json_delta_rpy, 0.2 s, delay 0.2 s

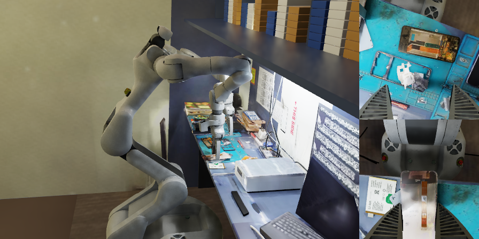R 294 11 28, 0 -4 -100, -6 100 -4, 67. L 400 234 80, 0 0 -100, -34 94 0, 119. Base. Camera -119 -1677 867, 12 93 -34, 99 -12 0

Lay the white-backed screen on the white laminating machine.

{"right": {"position": {"x": 2.0, "y": -0.8, "z": 9.7}, "rotation": {"roll": 0.5, "pitch": -0.1, "yaw": -9.0}, "grip": 0.44}}
